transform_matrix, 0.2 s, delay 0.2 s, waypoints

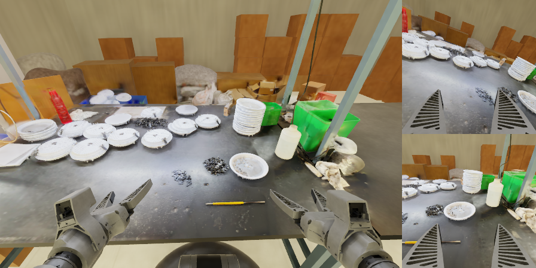R 208 -259 158, 92 1 -39, 1 -100 0, 119. L 217 247 171, 93 -3 -36, 9 -94 32, 119. Base. Camera -119 25 586, 84 0 -54, 0 -100 -1
right matrix: 0.393 0.007 0.920 0.208 0.003 -1.000 0.006 -0.259 0.920 0.000 -0.393 0.158; gripper: 0.119
left matrix: 0.349 0.089 0.933 0.217 0.328 -0.944 -0.032 0.247 0.878 0.317 -0.359 0.171; gripper: 0.119
base: 0.000 0.000 0.000

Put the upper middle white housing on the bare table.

left matrix: 0.349 0.089 0.933 0.217 0.327 -0.944 -0.032 0.247 0.878 0.317 -0.359 0.171
base: 0.020 0.000 0.000
